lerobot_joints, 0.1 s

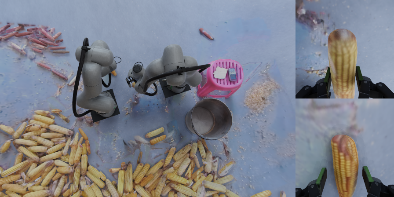R joints 151 35 2 -144 -44 178 -1, -382 -196 20, 0 0 -100, -32 95 0, 68. L joints -55 12 -48 -163 42 167 -63, -137 27 123, 1 2 -100, -98 -18 -1, 45. Camera 307 -56 1672, -18 6 -98, 32 95 0
{"right_j1.pos": 150.8, "right_j2.pos": 34.7, "right_j3.pos": 1.5, "right_j4.pos": -144.2, "right_j5.pos": -44.0, "right_j6.pos": 178.5, "right_j7.pos": -0.9, "right_grip.pos": 79, "left_j1.pos": -55.2, "left_j2.pos": 11.7, "left_j3.pos": -47.9, "left_j4.pos": -163.3, "left_j5.pos": 42.4, "left_j6.pos": 166.7, "left_j7.pos": -62.6, "left_grip.pos": 52}

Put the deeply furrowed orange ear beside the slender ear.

{"right_j1.pos": 149.1, "right_j2.pos": 36.1, "right_j3.pos": 2.2, "right_j4.pos": -142.8, "right_j5.pos": -49.4, "right_j6.pos": 178.4, "right_j7.pos": 3.4, "right_grip.pos": 75, "left_j1.pos": -46.3, "left_j2.pos": 9.3, "left_j3.pos": -49.8, "left_j4.pos": -165.2, "left_j5.pos": 40.1, "left_j6.pos": 168.6, "left_j7.pos": -51.8, "left_grip.pos": 5}
